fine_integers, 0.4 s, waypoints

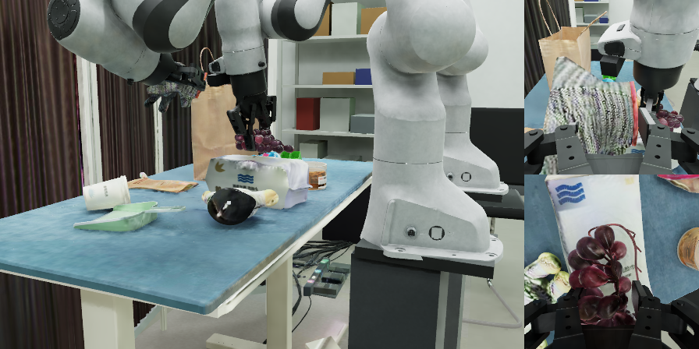R 356 94 146, -7 -22 -97, -29 -93 23, 41. L 432 254 270, 5 -95 -30, -100 -5 0, 49. Camera -151 1079 279, 44 -88 -19, -89 -45 0
35633,9422,14620,28781,-4359,-474,4144,43249,25375,26975,14777,-14004,10802,4877

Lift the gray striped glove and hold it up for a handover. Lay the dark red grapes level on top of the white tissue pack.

35758,9514,13467,28792,-4366,-459,934,43265,25402,26919,14772,-14012,10782,943
